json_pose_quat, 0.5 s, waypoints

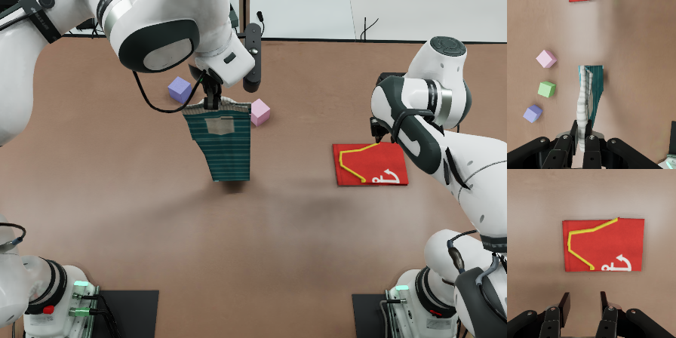R 380 -398 261, 0 1 -100, 1 -100 -1, 41. L 331 58 501, 13 -1 -99, -99 1 -13, 12. Camera -147 -15 1145, 44 -1 -90, 1 -100 2
{"right": {"position": [0.380, -0.398, 0.261], "rotation": [0.003, -1.000, -0.007, 0.002], "gripper": 0.041}, "left": {"position": [0.331, 0.058, 0.501], "rotation": [0.045, -0.702, 0.709, -0.050], "gripper": 0.012}}

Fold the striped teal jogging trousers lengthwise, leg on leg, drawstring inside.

{"right": {"position": [0.384, -0.323, 0.251], "rotation": [0.002, -0.992, 0.129, 0.000], "gripper": 0.040}, "left": {"position": [0.227, 0.062, 0.407], "rotation": [0.044, -0.708, 0.703, -0.045], "gripper": 0.000}}
